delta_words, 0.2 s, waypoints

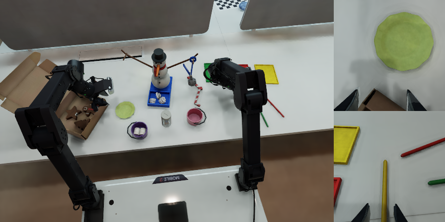R 371 776 559, 86 50 1, 1 -1 -100, 26. L -295 730 479, 40 90 17, 22 9 -97, 48. Camera 824, -2 87 49, 100 2 0

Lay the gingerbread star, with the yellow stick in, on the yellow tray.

R right 0 tipaway 0 open 1 L left 65 down 11 near 15 tipnear 2 cw 13 tipleft 6 open 8
